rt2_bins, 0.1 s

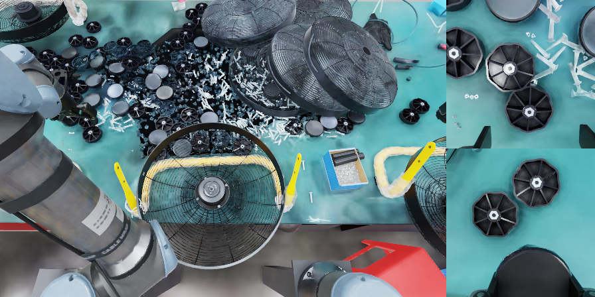R 557 -822 102, 1 0 -100, 8 -100 0, 66. L 528 504 87, 0 0 -100, 8 -100 0, 87. Camera 86 -5 819, 42 0 -91, 0 -100 0

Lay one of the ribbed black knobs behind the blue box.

0 128 128 128 128 128 128 179 128 128 128 128 128 128 0
